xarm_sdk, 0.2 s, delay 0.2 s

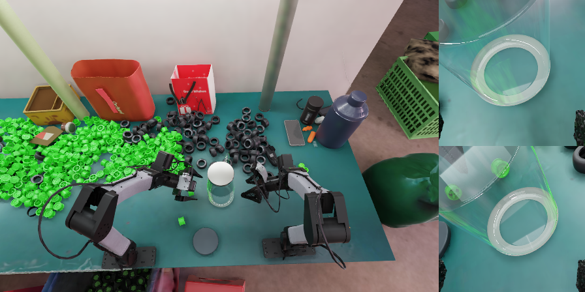R 223 -164 94, 9 87 -48, 81 -35 -47, 94. L 241 40 87, -9 -82 -56, -94 26 -24, 93. Camera -133 -38 990, 54 -3 -84, -6 -100 -1
right.set_servo_cartesian([222.8, -164.5, 94.5, -135.9, -47.8, 31.4])
right.set_gripper_position(850)
left.set_servo_cartesian([240.6, 40.0, 87.0, -157.3, -52.4, -124.1])
left.set_gripper_position(839)

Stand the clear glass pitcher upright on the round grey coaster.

right.set_servo_cartesian([213.5, -137.4, 104.6, -126.7, -57.8, 28.2])
left.set_servo_cartesian([254.3, 20.8, 105.3, -137.1, -53.2, -145.8])
left.set_gripper_position(850)
